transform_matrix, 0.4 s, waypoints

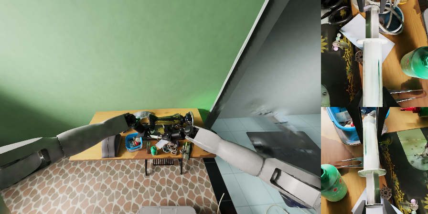R 527 41 113, 15 80 -58, 98 -18 1, 16. L 539 137 108, -6 -56 -83, -99 13 -1, 18. Base. Camera 156 61 788, 71 0 -70, 0 -100 0
right matrix: 0.100 0.983 0.154 0.527 0.576 -0.184 0.796 0.041 0.811 0.009 -0.585 0.113; gripper: 0.016
left matrix: -0.110 -0.992 -0.063 0.539 -0.821 0.126 -0.557 0.137 0.561 -0.010 -0.828 0.108; gripper: 0.018
base: 0.000 0.000 0.000

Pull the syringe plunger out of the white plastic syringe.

right matrix: 0.101 0.983 0.153 0.524 0.577 -0.183 0.796 0.026 0.810 0.008 -0.586 0.111; gripper: 0.000
left matrix: -0.108 -0.992 -0.064 0.540 -0.821 0.125 -0.558 0.138 0.561 -0.007 -0.828 0.109; gripper: 0.000
